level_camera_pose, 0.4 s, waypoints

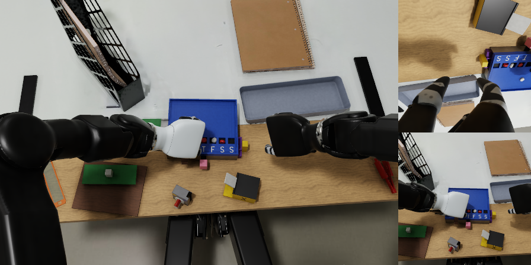R 173 767 324, -8 94 34, -100 -9 0, 38, tips 9 42 211, 14 94 203, -3 54 137, -25 64 135, -47 75 135. L -34 832 353, 3 98 20, 100 -2 -4, 14, tips 9 59 193, 17 127 184, 25 88 133, 47 95 126, 69 106 120. Camera 891, 0 91 42, 100 0 0
R543692331492594534400491500038t500500500i500500500m500500500r500500500l500500500 L491708338503598520600498496014t500500500i500500500m500500500r500500500l500500500

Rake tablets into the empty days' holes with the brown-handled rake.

R543692331491594534400491500037 L492707333503598520600498496000
